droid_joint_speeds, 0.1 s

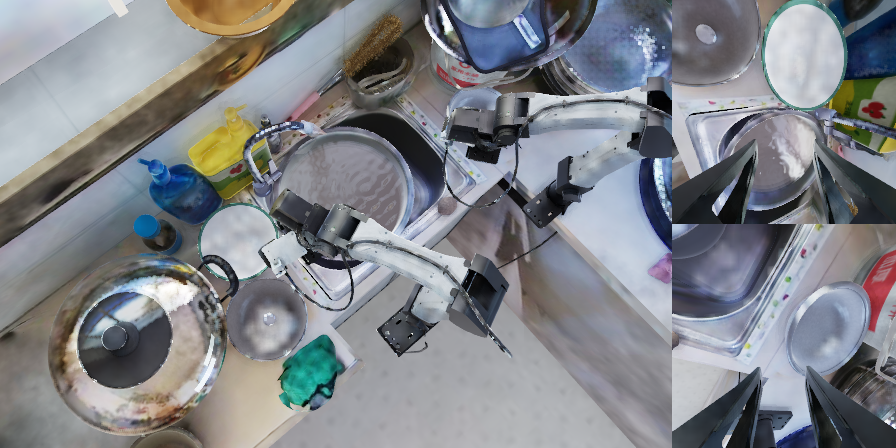R joints 40 82 58 -66 19 3, 213 -123 107, 21 -26 -94, 57 -76 33, 46. L joints 22 78 66 -53 -1 -67, 295 357 168, 37 18 -91, 93 -4 37, 60. Camera 47 451 1167, 21 -17 -96, -63 -77 0

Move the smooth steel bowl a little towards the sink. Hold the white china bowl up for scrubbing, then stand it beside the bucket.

[-0.03, 0.02, -0.02, 0.07, 0.00, -0.05, 0.56, 0.20, 0.43, -0.14, 0.44, 0.05, -0.97, 0.50]
